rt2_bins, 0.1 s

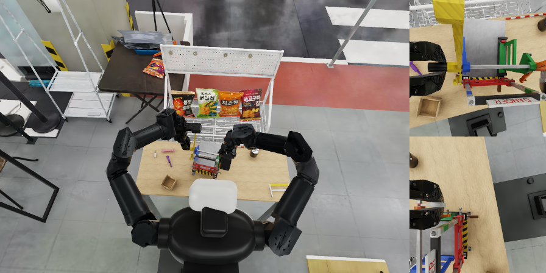R 421 -93 223, -3 2 -100, 21 98 1, 8. L 514 120 223, -10 -25 -96, -98 21 4, 18. Camera -125 42 1408, 52 -1 -85, 2 -100 3

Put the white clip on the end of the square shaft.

0 128 128 128 128 128 128 255 128 128 128 128 128 128 255
